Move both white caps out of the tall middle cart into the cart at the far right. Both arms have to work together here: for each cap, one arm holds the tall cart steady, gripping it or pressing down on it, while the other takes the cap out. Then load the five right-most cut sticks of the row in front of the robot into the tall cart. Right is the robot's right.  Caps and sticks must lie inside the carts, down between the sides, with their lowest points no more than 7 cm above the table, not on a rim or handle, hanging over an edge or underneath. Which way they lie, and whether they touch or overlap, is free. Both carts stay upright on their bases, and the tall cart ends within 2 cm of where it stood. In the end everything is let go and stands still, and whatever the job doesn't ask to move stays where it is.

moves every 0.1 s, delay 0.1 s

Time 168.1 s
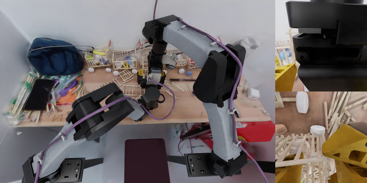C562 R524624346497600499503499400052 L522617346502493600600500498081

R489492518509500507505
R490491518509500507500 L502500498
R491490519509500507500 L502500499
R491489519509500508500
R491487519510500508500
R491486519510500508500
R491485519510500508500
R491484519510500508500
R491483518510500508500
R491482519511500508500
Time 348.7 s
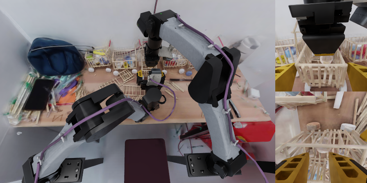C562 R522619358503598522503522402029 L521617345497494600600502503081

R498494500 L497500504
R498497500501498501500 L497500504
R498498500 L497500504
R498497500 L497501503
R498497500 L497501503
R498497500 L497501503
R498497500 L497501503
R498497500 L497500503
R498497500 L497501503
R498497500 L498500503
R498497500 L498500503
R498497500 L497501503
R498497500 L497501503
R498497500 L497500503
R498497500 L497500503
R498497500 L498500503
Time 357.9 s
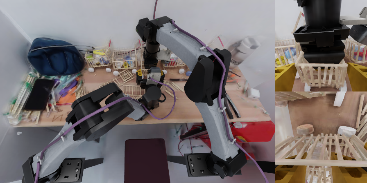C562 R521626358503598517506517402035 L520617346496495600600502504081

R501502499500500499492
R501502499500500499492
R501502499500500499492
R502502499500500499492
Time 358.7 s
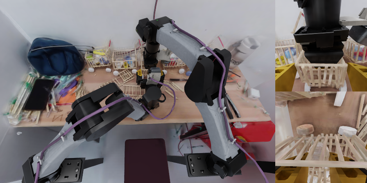C562 R521626358503598517506517402029 L520617346496495600600502504081

R502501499
R502502499
R502502499
R502502499
R502501499
R501487500503500501500
R500472502506500502500 L500501499
R500472502506500502500
R500457503508500504500
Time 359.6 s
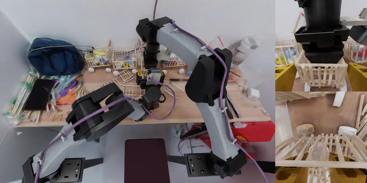C562 R521626358503598518506517402029 L520617346497494600600501503081

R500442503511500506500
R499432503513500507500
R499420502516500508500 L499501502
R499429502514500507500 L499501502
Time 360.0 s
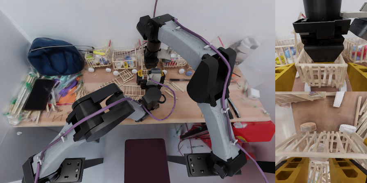C562 R521619358501598521505521402029 L520617345497494600600501503081

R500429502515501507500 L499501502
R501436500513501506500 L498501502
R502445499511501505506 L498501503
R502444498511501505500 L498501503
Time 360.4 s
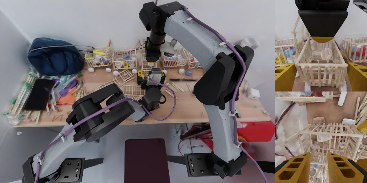C562 R521609359497596528504529404023 L521617345497494600600501503081

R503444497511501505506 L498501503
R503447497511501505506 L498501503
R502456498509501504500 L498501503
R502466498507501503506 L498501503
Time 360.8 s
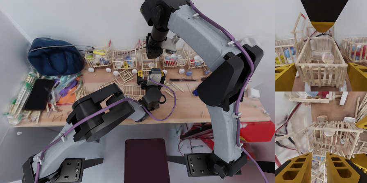C562 R521604359495595532504532405019 L521617345497494600600501503081

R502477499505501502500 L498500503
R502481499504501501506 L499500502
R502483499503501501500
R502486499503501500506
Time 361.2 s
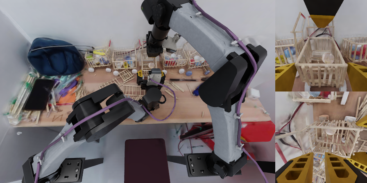C562 R521603359494594533503533406014 L521617345497494600600501503081

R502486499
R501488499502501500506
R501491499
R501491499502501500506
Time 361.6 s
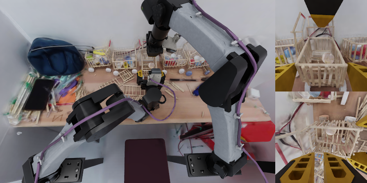C562 R521603359494594533503533406009 L521617345497494600600501503081

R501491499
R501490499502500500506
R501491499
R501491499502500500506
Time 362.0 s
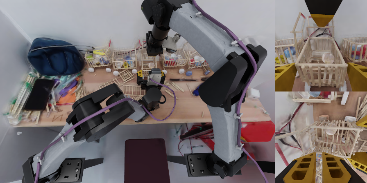C562 R521603359494594533503533406005 L521617345497494600600501503081

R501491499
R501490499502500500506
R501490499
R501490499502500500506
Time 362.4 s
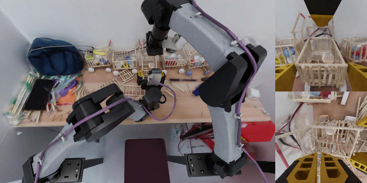C562 R521603359494594533503533406001 L521617345497494600600502503081

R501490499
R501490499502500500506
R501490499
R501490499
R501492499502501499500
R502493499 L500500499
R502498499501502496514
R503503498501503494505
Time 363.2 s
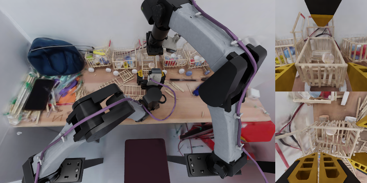C562 R521603359495594533503533406004 L521617345497494600600502503081

R502508498500503492500
R503513497500503491500
R502516496499503491505
R500515495499502492505
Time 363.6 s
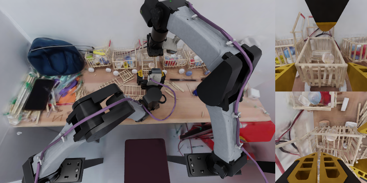C562 R524607360503594533501533406001 L521617345497494600600502503081

R497514494498501493505
R496516494497500494505
R496516494496500495505
R496513494497499496505
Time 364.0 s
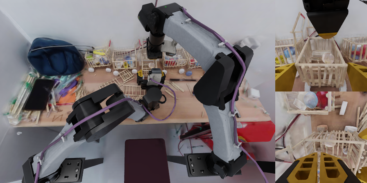C562 R524613361508595531501531405001 L521617345497494600600502503081

R495508495498499497505
R495505495499499497505
R495505495499499497500
R496507495498499497500
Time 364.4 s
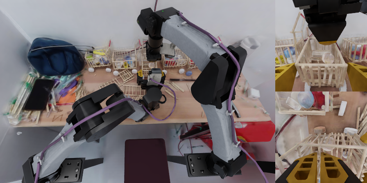C562 R524615361509595529502529404002 L521617345497494600600502503081

R495508495498499497500
R495506495498499498500
R495503495
R495500495
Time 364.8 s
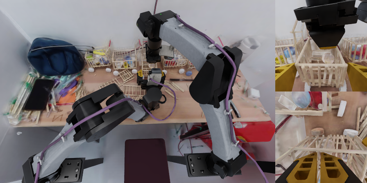C562 R525618360510596528502527404002 L521617345497494600600502503081

R495499495
R495499495
R495499495
R496500494
R496499495
R495499495
R495499495
R495499496
R495499496
R495499496
R495499496
R495499496
R495499496
R495499496
R495499496
R495499496
R495499496
R496499496
R498499497
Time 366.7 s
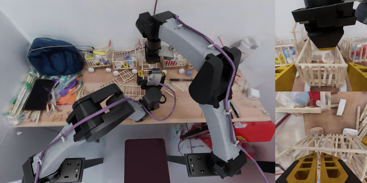C562 R524618360510596527502527404002 L521617345497494600600501503081

R499499498
R499499498
R499499498
R499499498
R499499498
R499499498
R499499498
R499499498
R499499498
R499499496499500498500
R500499495
R500499495 L500500501
R500500495 L500500503
R500503494498499498500 L500500504
R500506494498499497500 L500499504
R500510494497499497500 L500499505
R500513494496499497500 L500500505
R500516495496499496500 L500499505
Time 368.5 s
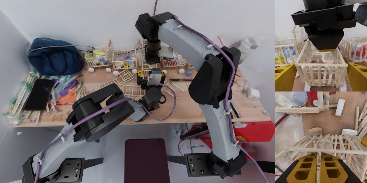C562 R524619359511596527502527404002 L521617345497494600600501503081

R500517495496499496500 L501499505
R500512495497499497500 L500499505
R499509495497499497500 L501499505
R500511495497499497500 L501499505
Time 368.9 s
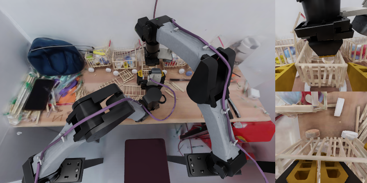C562 R524623359513596525503525403002 L521617345497494600600501503081

R500512495496499497500 L501499505
R500514494496499497500 L500499505
R500516494496499497500 L501499505
R500516494495499497500 L501499505
R500517494495499497500 L501499505
R500516494496499497500 L501499505
R501515494495499497500 L501499504
R501515493495499497500 L501499504
R501514493495499497500 L501499503
R501514493495499497500 L501500503
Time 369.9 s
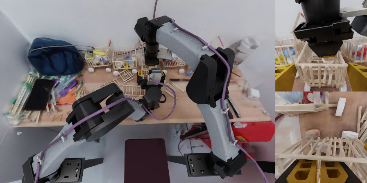C562 R524623360513596525503525403002 L521617345497494600600502503081

R500514492495499497500 L500500502
R500515492495499497500 L500500502
R500514492495499497500 L500499502
R500514492495499497500 L500500502
R500514492495499497500 L500500502
R500514492495499498500 L500499502
R500514492495499498500 L500500502
R500514492495499498500 L500500502
R500514492495499498500 L500499502
R500514492495499498500 L500500502
R500514492495499498500 L500500502
R501514492495499498500 L500500502
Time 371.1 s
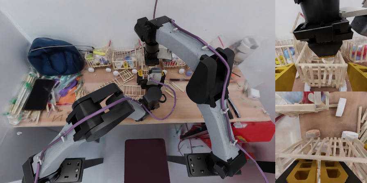C562 R524623360514596526503526403002 L521617346497495600600502503081

R500513493495499498500 L500499502
R500513492495500499500 L500500502
R501513493495500499500 L500500502
R501513493494500499500 L500500502
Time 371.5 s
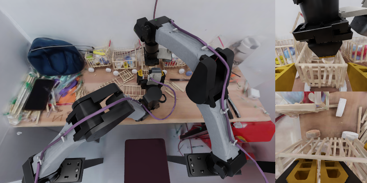C562 R524623360514595526504526403002 L521617346497495600600502503081

R500513493494500499500 L500499502
R499514493494499500500 L500500500
R499516491494499500500 L501501497500500500500
R497518489492499501500 L502501497
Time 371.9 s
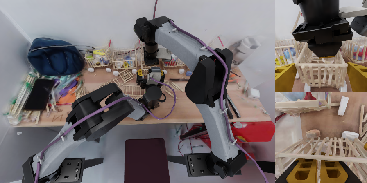C562 R524623360514595527504527404002 L520617346496495600600502504081

R495520487491499502500 L502501497
R494520486491499503500 L502501497
R492521485490498504500 L502501497
R491520484490498504500 L502501497
R489519483490498505500 L502501497
R489518483490498506500 L502501497
R488518483489498506500 L502501497
R488516483490498506500 L502501497
R488514484490498507500 L502501498
R488513484491498506500 L501501498
R488511485491498506500
R489510486492498506500
R490509486492498505500
R490510486492498505500
R490510486492498505500
R490510486492498505500
R490510486492498505500
R490510486492498505500
R490510486492498505500
R490510486492498505500
R490510486492498505500
R490510487492498505500
R490510486492498505500
R490510487492498505500
R490510487492498505500
R490510487492498505500
R491508486492498506500
R492506485491498506500
R491505485491498507500
R490504485491498507500
R489503485492498508500
R489502485492498508500
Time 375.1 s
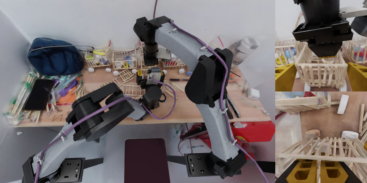C562 R523623360513596526503526404002 L520617346495495600600502505081

R489501485492498508500
R488500485492498509500
R488499485492498509500
R488498485493498509500
R488496486493498509500
R488495486493498509500
R488494486493498509500
R488493487494498509500
R488491487494498509500
R488490487494498509500
R488489488495498510500
R487488488495498510500
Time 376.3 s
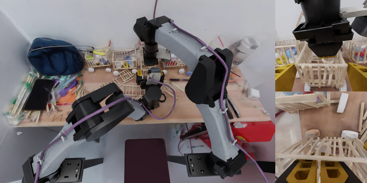C562 R523623360512596526503526403002 L520617346495495600600502505081

R487487488495498510500
R488486489496498510500
R488484489496498510500
R487483489496498510500
R487482489496498510500
R487481490497498510500
R488479491498498510500
R489478492499498509500
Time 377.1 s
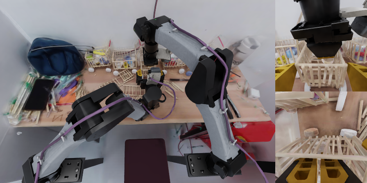C562 R522623359510596525503524403002 L520617346495495600600502505081

R491479493499498508500
R493479494500499506500
R493479494500499506500
R493479494500499506500
R493479494500499506500
R493479494500499506500
R493480494500499506500
R494480496501499506500
R496481500502499504500 L498500500
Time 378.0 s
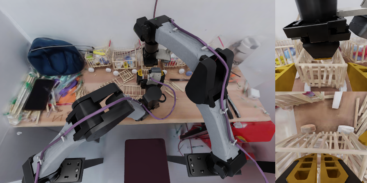C562 R521623357507597522503521402002 L521617346497494600600502503081

R498480502504500503500 L496501500
R501480505505500501500 L494501500499496500500
R502479507506501501500 L494501500499496500500
R503479507506501500500 L493501500499495500500
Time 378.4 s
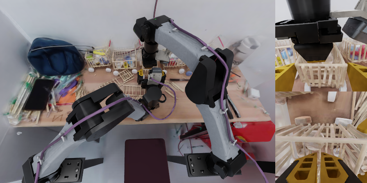C562 R519623356504598518504518402002 L522617346499494600600502501081

R503479508507501500500 L493501500499495500500
R503479508507501500500 L493501500499495500500
R500500500500500500500 L500500500500500500500
hold
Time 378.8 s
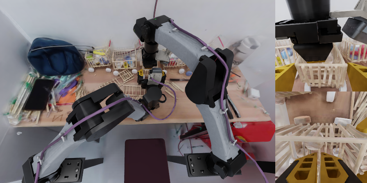C562 R519623355504598518504518402002 L522617346500494600600502501081

hold
R502499502
R502499502
R502499502
R502499502
R502499502
R501499502
R501499502
R501499502
R501499502
R501499502
R501499502
R501499502
R501499502
R501499502
R501499502
R501499502
R501499502
R501499502
R501499502
R501499502
R501499502
R501499502
R501499502
R501499502
R501499502
R501499502
R500486502503500501500
R500474503506500503500 L500500499
R499462503508500504500
R499450503511500505500
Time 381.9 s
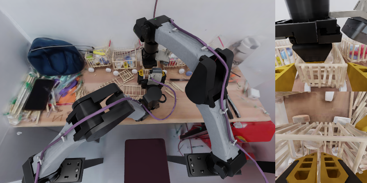C562 R519623355504598517504517402002 L522617346500494600600502500081

R499446504512500506500
R499450503511500506500
R500465503508500504500
R500481503505500502500
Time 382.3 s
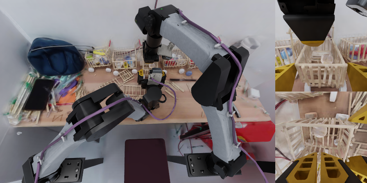C562 R519611355499597525503525403002 L522617346500494600600502500081

R504494505503501499507
R507499507504502497507
R511503508504502495513
R514507510504503494510
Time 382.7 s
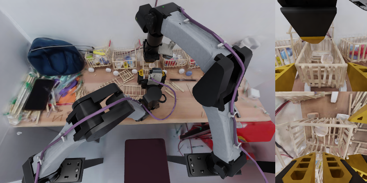C562 R520612355501597525503525403012 L522617346500494600600502500081

R514505512505503494514
R514502515506503494509
R513504514506503495507
R511507513504503496500
